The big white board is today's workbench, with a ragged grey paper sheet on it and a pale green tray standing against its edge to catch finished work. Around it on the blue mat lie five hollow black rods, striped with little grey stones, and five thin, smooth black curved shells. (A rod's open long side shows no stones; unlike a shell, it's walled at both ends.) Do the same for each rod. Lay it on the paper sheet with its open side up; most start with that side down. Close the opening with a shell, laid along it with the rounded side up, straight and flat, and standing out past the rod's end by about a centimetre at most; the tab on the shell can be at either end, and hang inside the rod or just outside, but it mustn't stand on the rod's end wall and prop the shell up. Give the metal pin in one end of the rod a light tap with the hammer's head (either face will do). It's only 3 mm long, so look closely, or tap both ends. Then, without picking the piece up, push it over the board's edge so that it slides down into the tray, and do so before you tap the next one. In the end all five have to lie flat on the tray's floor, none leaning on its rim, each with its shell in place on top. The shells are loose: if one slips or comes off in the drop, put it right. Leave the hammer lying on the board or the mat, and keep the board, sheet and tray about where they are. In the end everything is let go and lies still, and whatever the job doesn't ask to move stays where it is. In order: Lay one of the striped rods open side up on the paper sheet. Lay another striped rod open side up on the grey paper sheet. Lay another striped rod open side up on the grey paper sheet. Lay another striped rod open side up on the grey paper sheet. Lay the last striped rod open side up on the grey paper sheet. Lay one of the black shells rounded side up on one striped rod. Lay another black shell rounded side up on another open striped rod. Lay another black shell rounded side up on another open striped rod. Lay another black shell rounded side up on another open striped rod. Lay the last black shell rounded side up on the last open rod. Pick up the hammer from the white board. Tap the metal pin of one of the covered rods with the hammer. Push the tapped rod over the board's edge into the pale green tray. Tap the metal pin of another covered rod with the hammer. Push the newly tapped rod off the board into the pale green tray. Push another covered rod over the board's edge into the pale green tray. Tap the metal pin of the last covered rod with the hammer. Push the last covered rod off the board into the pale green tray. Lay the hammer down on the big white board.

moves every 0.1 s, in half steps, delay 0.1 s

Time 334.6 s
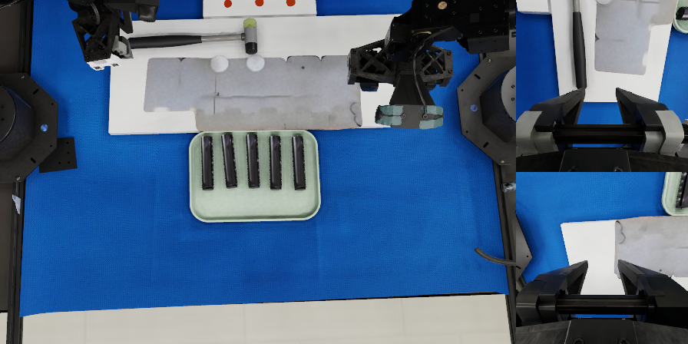C579 R555708322501600493400501504042 L446708344525597499505498400041

R502504504 L504498502
R502504504
R502504504
R502504504
R502504504
R502504504
R502504504
R502504504
R502504504
R502504504
R502504504
hold
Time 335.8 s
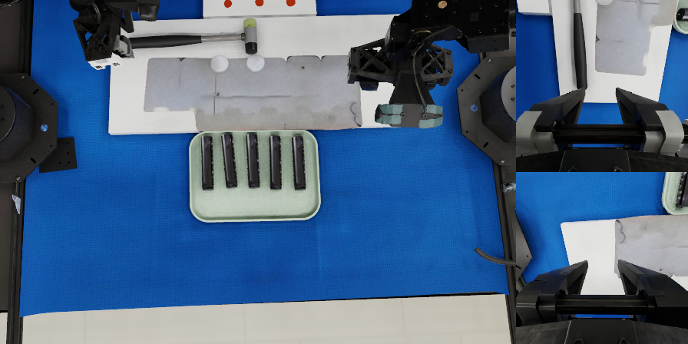C579 R555708323501600493400501504042 L447708344525597499505498400041

R504504500
hold
hold
R504504500
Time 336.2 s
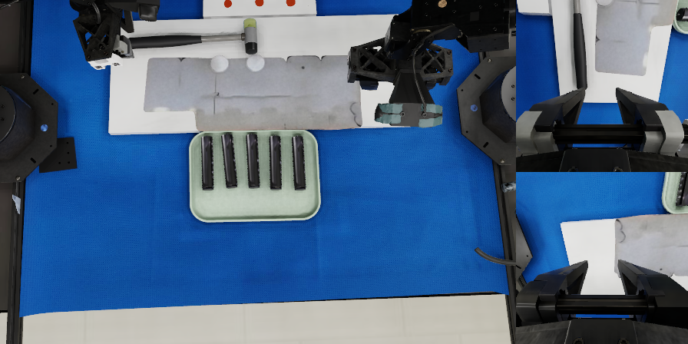C579 R555708323501600493400501504042 L447708344525597499505498400041

hold
hold
hold
hold
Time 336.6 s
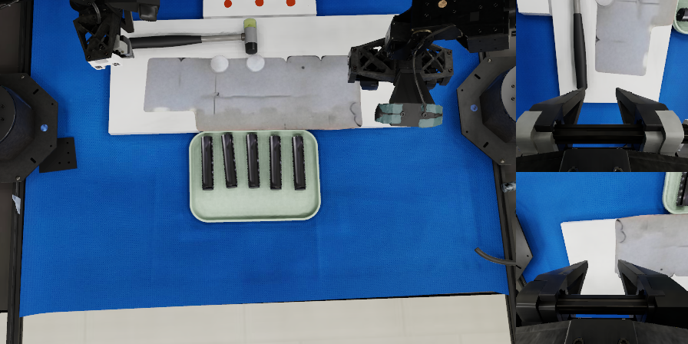C579 R555708323501600493400501504042 L447708344525597499505498400041

done
